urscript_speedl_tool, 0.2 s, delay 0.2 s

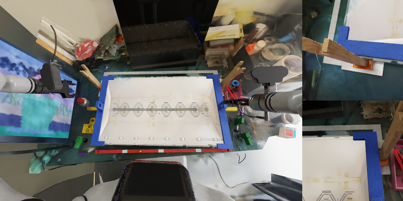R 332 548 187, 1 94 34, 100 0 -2, 53. L -451 577 286, 10 93 36, 13 35 -93, 50. Camera 750, -6 94 35, 100 6 0

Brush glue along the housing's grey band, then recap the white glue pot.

speedl(in_tool([0.000, 0.000, 0.000, 0.00, 0.00, 0.00]), a=5) # right
rq_move(49) # right
speedl(in_tool([-0.035, 0.023, 0.013, -0.37, -0.25, 1.05]), a=5) # left
rq_move(59) # left
